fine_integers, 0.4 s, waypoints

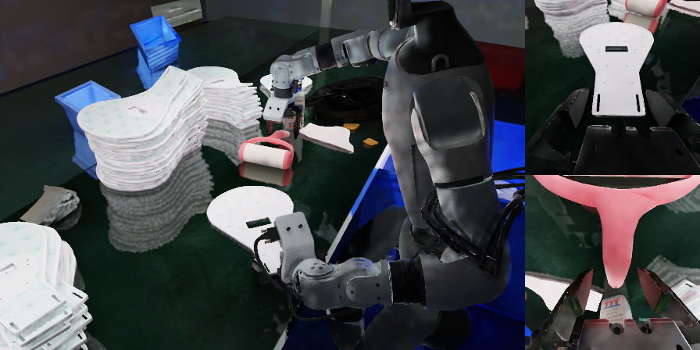R 254 -326 30, -2 2 -100, 98 -21 -2, 63. L 204 112 9, 42 -76 -49, -88 -48 -1, 82. Camera 146 632 521, 14 -83 -54, -99 -17 0
25418,-32582,2998,-24203,-19651,16,6317,20383,11194,864,20097,-12067,11888,8180

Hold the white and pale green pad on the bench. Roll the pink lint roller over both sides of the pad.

25484,-32584,3089,-24214,-19746,-8,5789,20422,11181,870,20136,-12014,11872,7824
